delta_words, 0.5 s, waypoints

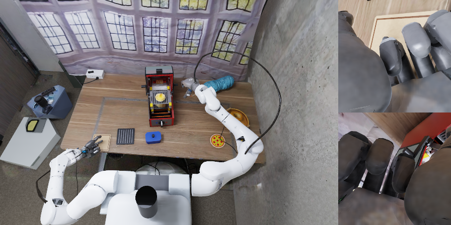R 129 1046 790, -1 99 14, 7 14 -99, 66, tips -53 -127 238, -51 -207 239, -15 -137 142, 7 -135 145, 23 -142 130. L -449 1292 548, 72 15 68, -13 99 -9, 53, tips -42 133 233, -41 197 234, -12 139 145, 10 140 147, 28 145 133. Camera 1350, 2 86 52, 100 -2 0

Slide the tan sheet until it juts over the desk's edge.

R right 0 open 3i500500500 L down 7 near 26 tipnear 1 open 3i500500500m500500500
